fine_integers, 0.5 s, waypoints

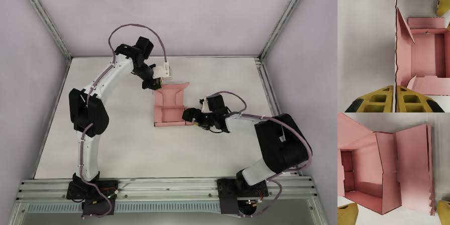R 304 -110 40, 35 61 -71, -3 -75 -66, 79. L 411 31 165, 6 -50 -86, -100 -3 -5, 1. Camera -112 -3 852, 49 -1 -87, -1 -100 0
30446,-11026,3952,-23951,1964,-4231,7934,41141,3056,16456,19617,-19335,5826,71

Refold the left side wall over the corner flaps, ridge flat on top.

32735,-11007,4954,-23526,1936,-5626,7984,41216,3101,16444,19656,-19368,5841,0
